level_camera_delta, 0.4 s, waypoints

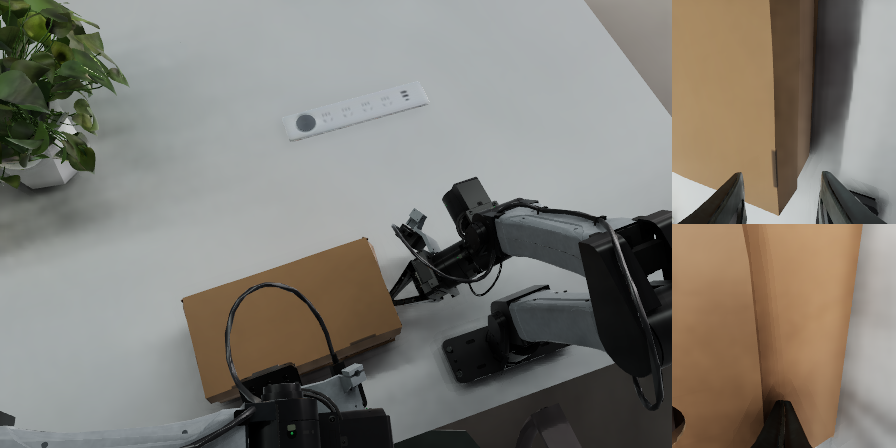R 91 777 233, -80 51 -31, 49 86 16, 0. L -75 672 79, -15 90 41, 30 44 -85, 39. Camera 827, 0 91 42, 100 0 0

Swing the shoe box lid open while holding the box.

R493442493498501505500 L500501500500500500499
